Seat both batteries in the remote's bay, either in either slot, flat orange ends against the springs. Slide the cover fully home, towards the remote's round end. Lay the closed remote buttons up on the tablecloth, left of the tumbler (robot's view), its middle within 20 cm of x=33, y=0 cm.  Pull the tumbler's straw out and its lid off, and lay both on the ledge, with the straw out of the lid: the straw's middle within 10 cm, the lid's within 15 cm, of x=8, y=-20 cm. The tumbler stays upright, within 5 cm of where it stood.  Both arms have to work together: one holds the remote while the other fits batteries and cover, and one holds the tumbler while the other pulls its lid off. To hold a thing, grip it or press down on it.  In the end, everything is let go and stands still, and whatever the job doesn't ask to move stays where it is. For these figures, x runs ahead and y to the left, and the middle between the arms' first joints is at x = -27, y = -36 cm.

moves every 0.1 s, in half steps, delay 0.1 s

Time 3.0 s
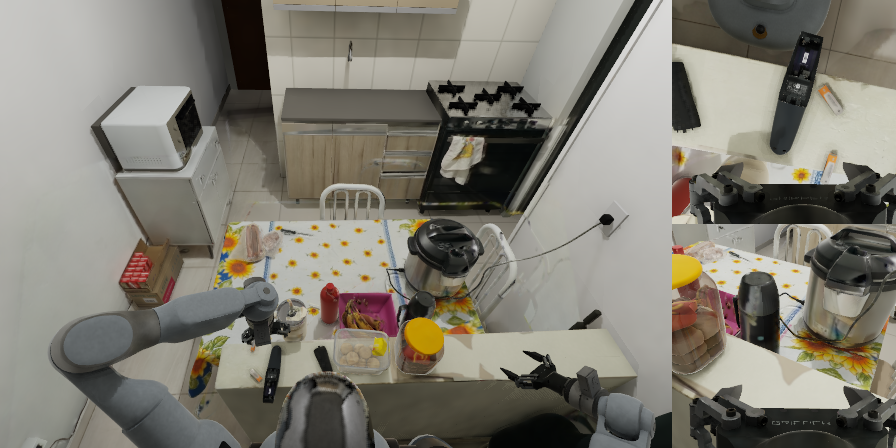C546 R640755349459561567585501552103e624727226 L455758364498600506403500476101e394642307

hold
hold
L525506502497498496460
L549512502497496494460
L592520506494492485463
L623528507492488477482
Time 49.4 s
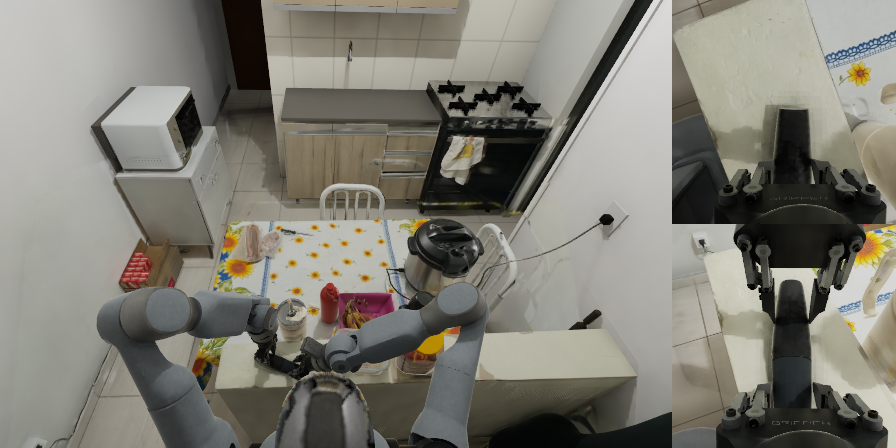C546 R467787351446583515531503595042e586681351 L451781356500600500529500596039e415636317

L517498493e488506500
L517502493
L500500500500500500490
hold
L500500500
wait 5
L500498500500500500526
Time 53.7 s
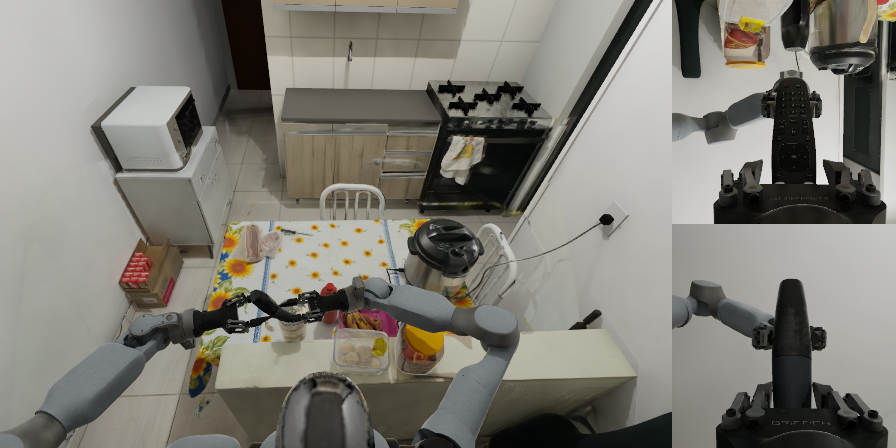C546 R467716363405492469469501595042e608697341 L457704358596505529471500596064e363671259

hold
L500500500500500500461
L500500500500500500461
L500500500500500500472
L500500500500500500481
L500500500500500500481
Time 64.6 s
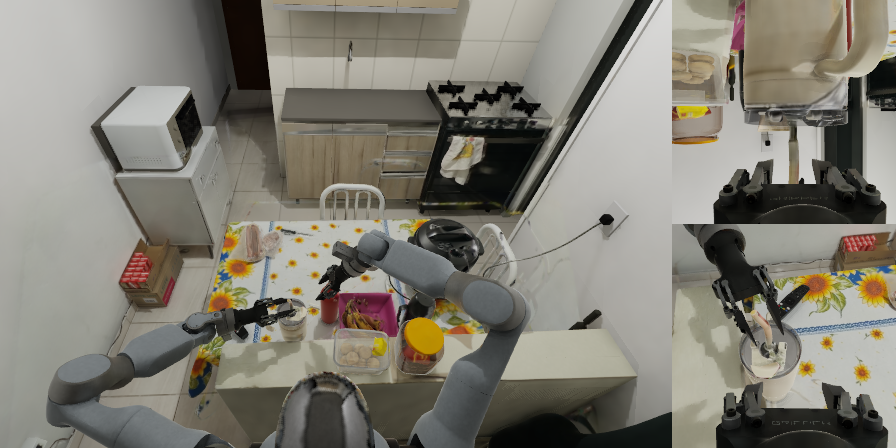C546 R489739396447585503511503599062e587648331 L466753389594510534466500594041e364695303

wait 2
L500500500500500500460
L500500500500500500460
L500500500500500500472
L500500500500500500492
L500500500500500500492
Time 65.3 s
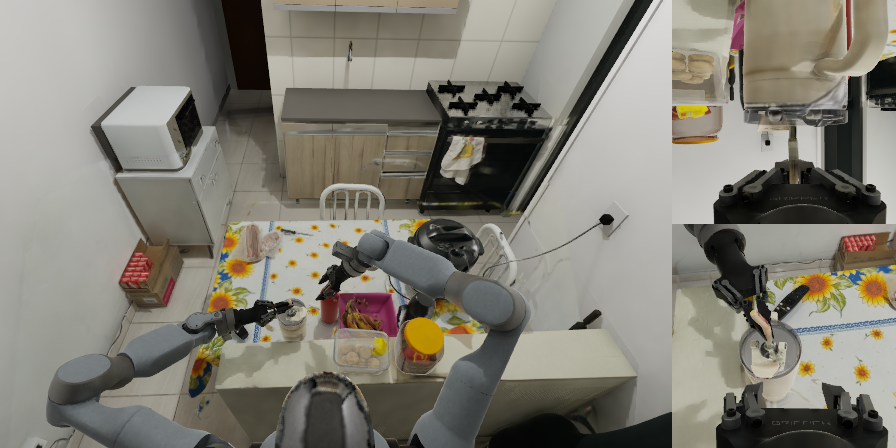C546 R489739396447585503511503599062e587648331 L466752389594509534466500594009e363695301

L500500500500500500492
L500474500
L500448500
L502400500
L504370499
L506350499
L506350497
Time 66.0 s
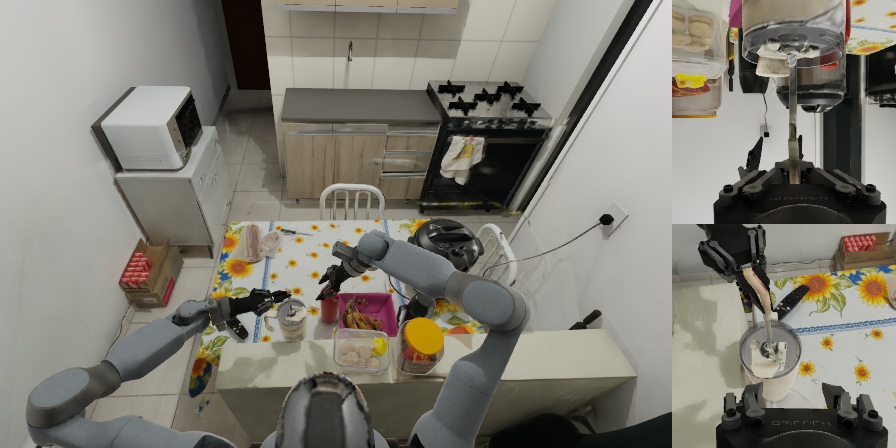C546 R489739396447585503511503599062e587648331 L466729389593511534466501594009e360693292

L504348497
L504348497
L502352498
L502352498
L501372494
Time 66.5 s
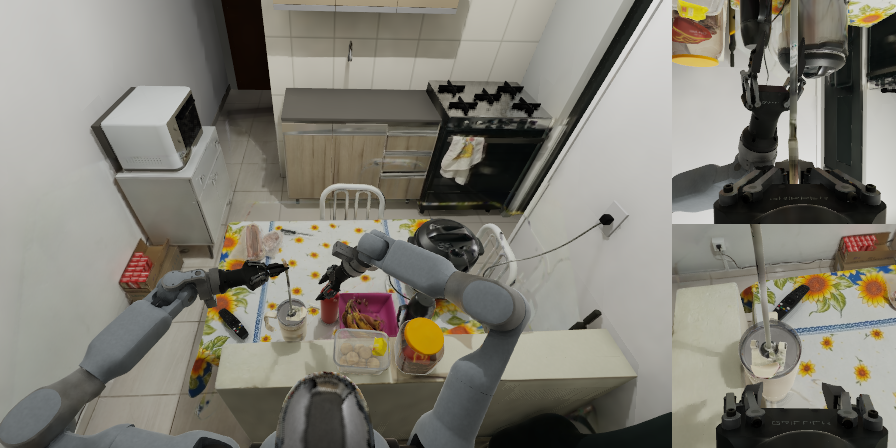C546 R489739396447585503511503599062e587648331 L466691389594510534466501594009e359691284

L504390487502500502492
L509468454495504517492
L514530423491508530492
L520574396485512547492
L524588383485516559492
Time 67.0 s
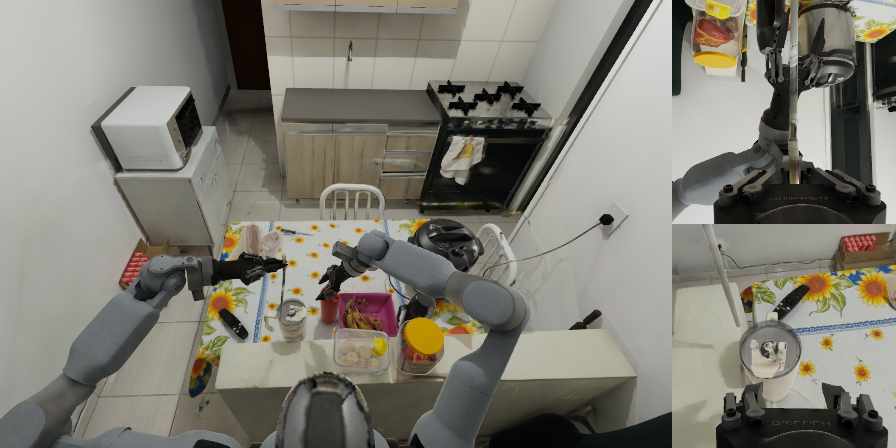C546 R489739396447585503511503599062e587648331 L468688375590533528470501595009e360687283

L527598388486520567492
L526612397483520573492
L525624415486520577492
L522634432488520579492e591314538
L517646451490518578492e632302552
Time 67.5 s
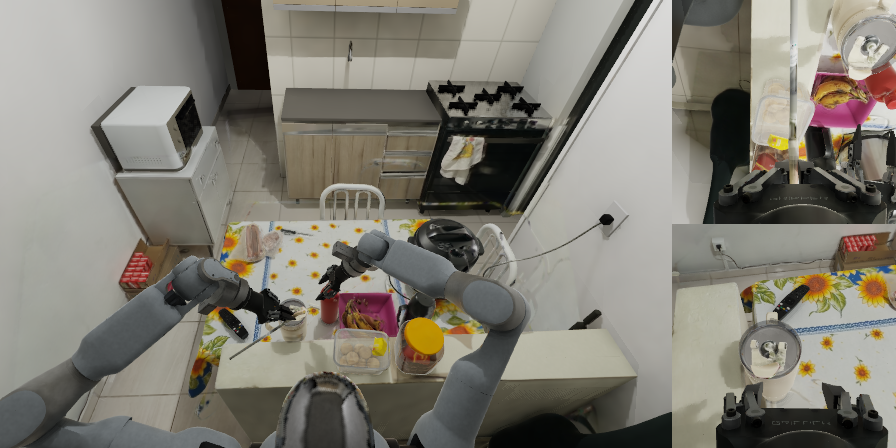C546 R489739396447585503511503599062e587648331 L477716352551586507487500599009e373665290

L511650466494516576492
L512654472494516568492
L512654474495514561492e715398590
L514652473496508539492e677448584
L513648478499504520492
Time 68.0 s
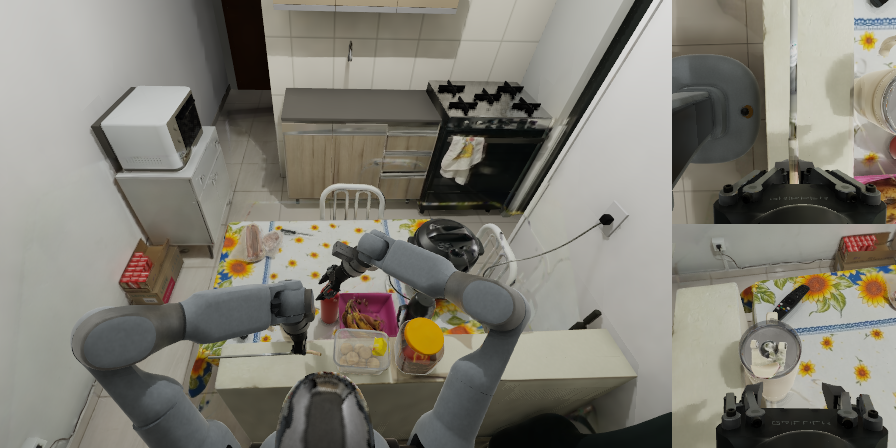C546 R489739396447585503511503599062e587648331 L484754346499600501500499600009e413633309

L505632481497502509492
L503616483e577524563
L499590492e565518542
L493572495
L498550498
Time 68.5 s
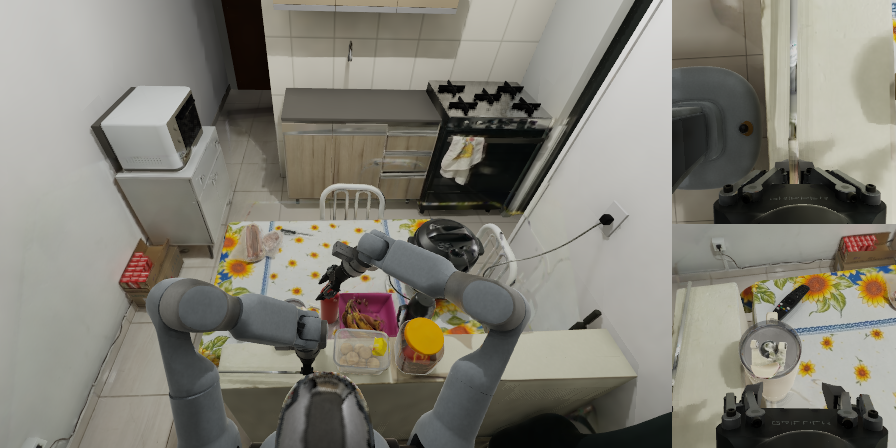C546 R489739396447585503511503599062e587648331 L485782343495600501501499600009e432638325

L500536498
L500516502
L500506500
hold
hold
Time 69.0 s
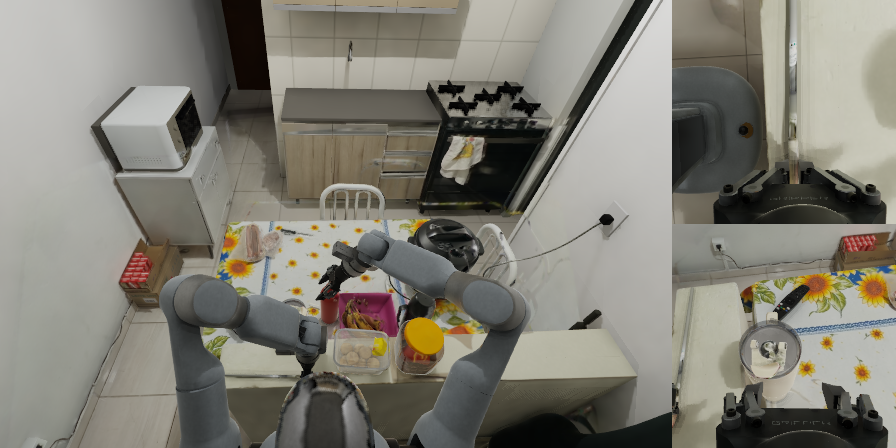C546 R489739396447585503511503599062e587648331 L485786343495600500501500600009e434641330

L500500502500498500538
L500500502500498500538
L500500502502500500530
L500500500500500500511
hold
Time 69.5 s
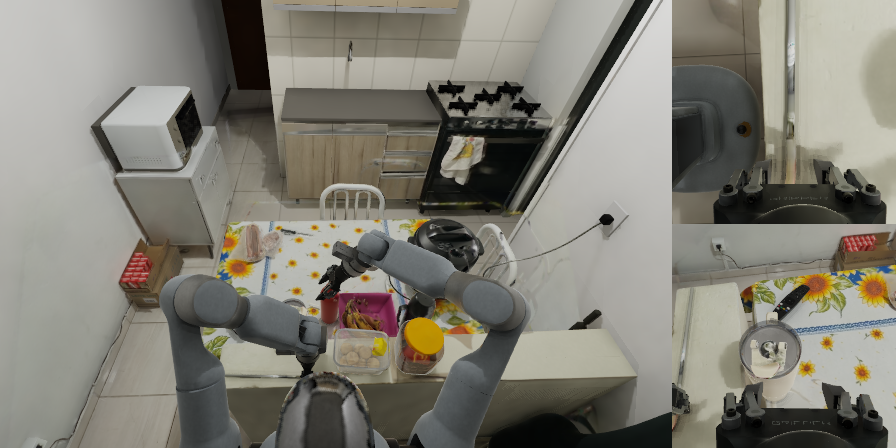C546 R489739396447585503511503599062e587648331 L485786343495600500500500600045e434641329

hold
hold
hold
L498474500
L500446500
L484424517502502498500
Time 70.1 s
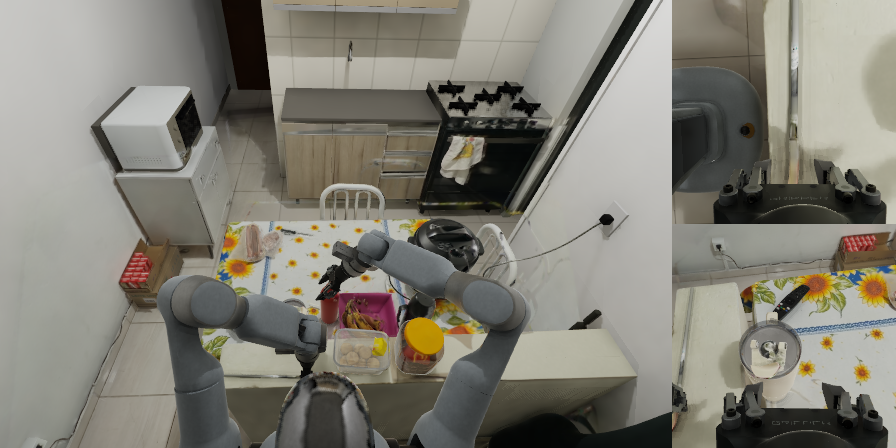C546 R489739396447585503511503599062e587648331 L484781343495600499500500600045e431638326

L464416530
L430442556501502496500
L406468573503504493500e443488456
L393482580501502492500e448498466
L392480586501502492500
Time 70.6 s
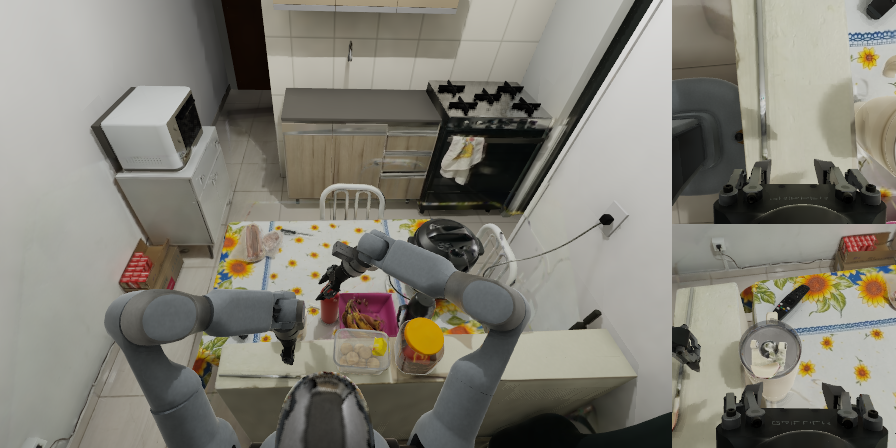C546 R489739396447585503511503599062e587648331 L465768356499600500505500600045e418634315

L402484600501502492500
L415486615501504494500
L436492623501502494500
L451494627501500496500
L467496598502502498500
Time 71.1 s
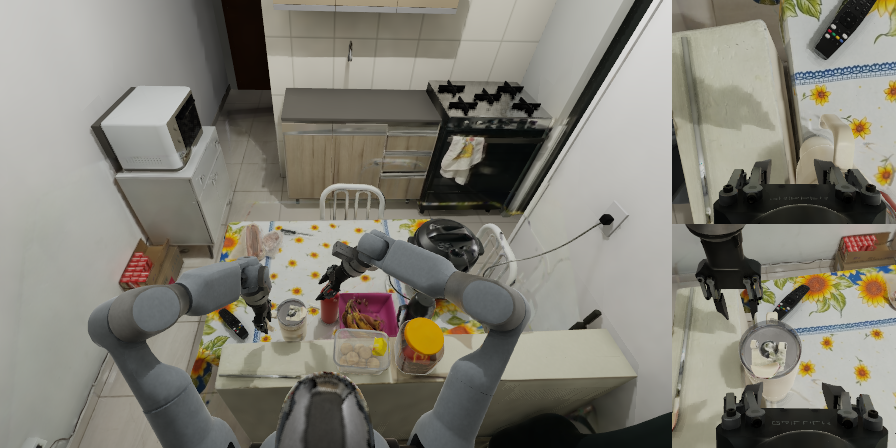C546 R489739396447585503511503599062e587648331 L446766383505600499509501600045e410639318

L477496570
L489498534
L496500513
hold
hold
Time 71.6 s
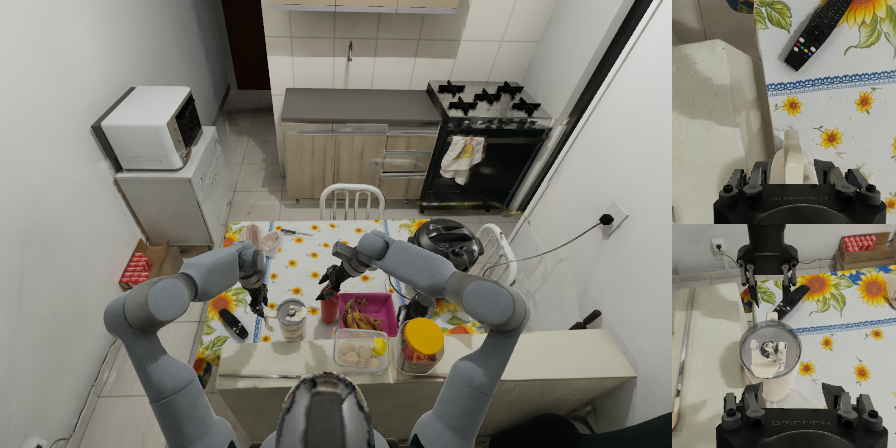C546 R489739396447585503511503599062e586649332 L443765392505600500509500600045e411644325

hold
R481518507500500500461 L502522500500502498500
R462534514500500500461 L502542502500504498500
R444552519500500500472 L500560500
R433558525500500500490 L498566502
R442550519 L498556498
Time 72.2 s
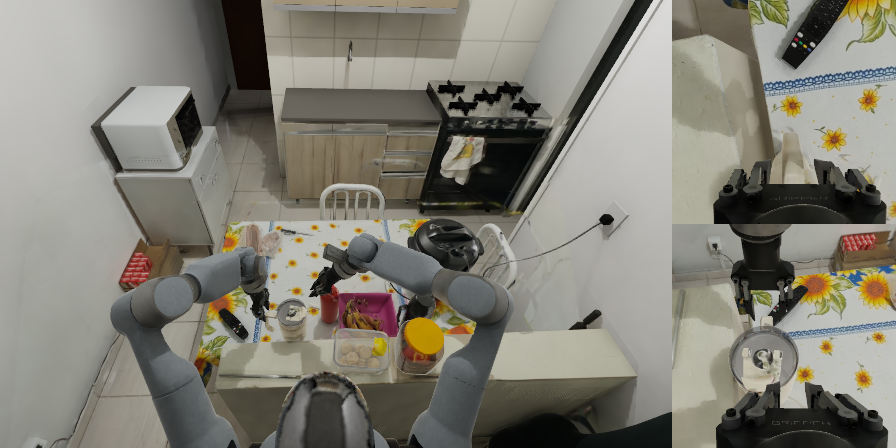C546 R479749399447585503511503599024e580652338 L443776392506600500511500599045e411648328

R458536517 L498544498
R480516513 L500522500
R493504507 L500508500
R497496505
R498498502
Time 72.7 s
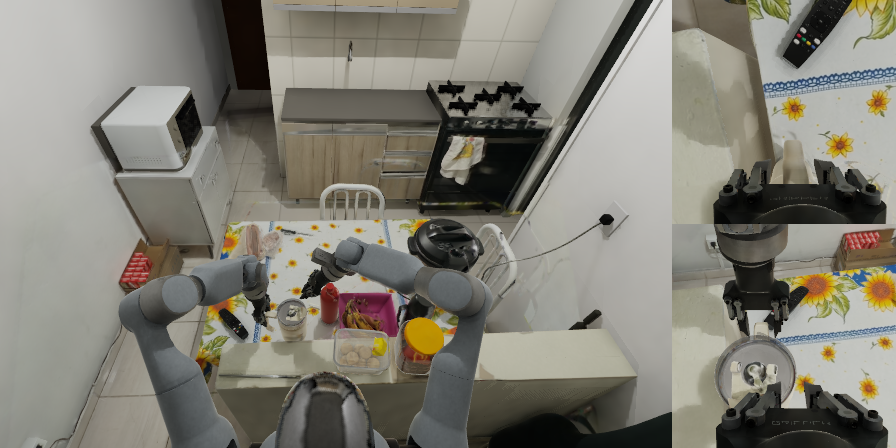C546 R474753401447585503511503599024e574656343 L443782392506600499511500599045e411651331

hold
hold
R488514504 L500500500502500500460
R479530505 L500500500500500500460
R474540502 L498500498500500500466
R474540502 L498500502500500500478
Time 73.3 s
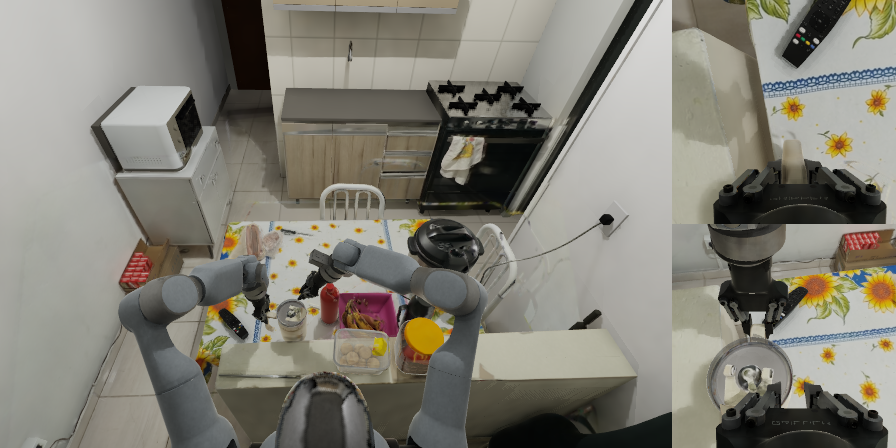C546 R471758402447585503511503599024e572659345 L443782392506600499511500599023e411651331

R478532501e495532519 L500500500500500500478
R482524501e501530516 L500500500500500500478
R492510501
R501502504
hold
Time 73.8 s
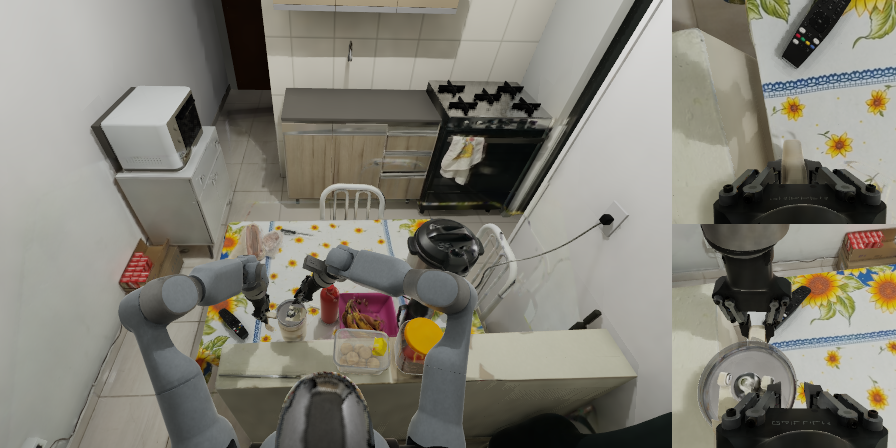C546 R467763402447585503511503599024e570664349 L443782392506600499511500599023e411651331

hold
hold
hold
R502500502502500500477
R500500500500500500477
R500500498500500500487
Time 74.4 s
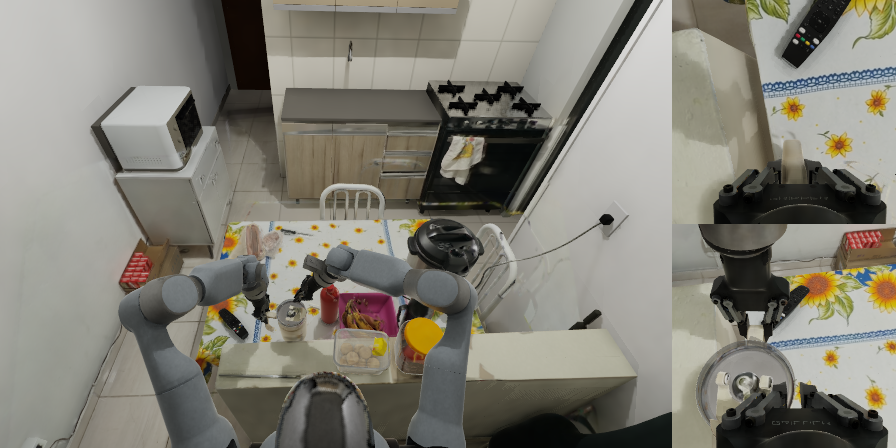C546 R467763402447585503511503599007e570664348 L443782392506600500511500599023e411651331

R501500504502500500494
R501500504502500500494
R501500504500500500494
R501490504
R501480504
R500466502
R501456504
